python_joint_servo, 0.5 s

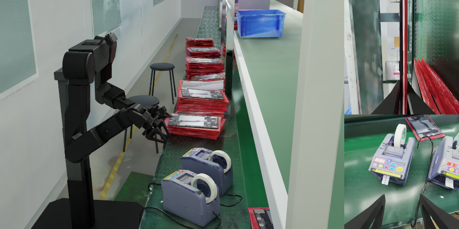R joints 1 9 -4 -126 -3 -11 73, 380 -281 202, 78 -15 -61, -19 -98 0, 52. L joints -13 -32 -29 107 -69 9 -16, 354 162 130, 95 -32 -2, -2 1 -100, 8. Camera 544 -1771 857, -9 94 -34, 100 9 0
right.servo_j([0.023, 0.153, -0.065, -2.205, -0.057, -0.184, 1.277])
right.gripper.move(0.052)
left.servo_j([-0.227, -0.558, -0.500, 1.870, -1.212, 0.161, -0.273])
left.gripper.move(0.008)

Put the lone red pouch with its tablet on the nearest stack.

left.servo_j([-0.254, -0.699, -0.390, 1.799, -1.053, 0.278, -0.138])
left.gripper.move(0.000)
